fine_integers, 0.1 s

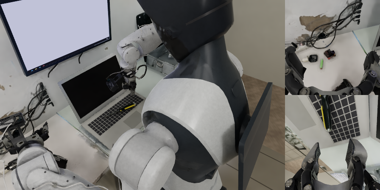R 399 -152 116, 2 0 -100, 92 -39 2, 55. L 459 346 221, 93 -24 -28, -26 -97 -2, 120. Camera -137 415 786, 46 -58 -67, -78 -62 0
39935,-15222,11588,26107,17245,245,5480,45917,34595,22078,23810,-3318,17918,12020

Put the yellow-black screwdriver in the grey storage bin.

39862,-13520,10701,25810,17692,112,5592,45917,34595,22078,23810,-3318,17918,12020
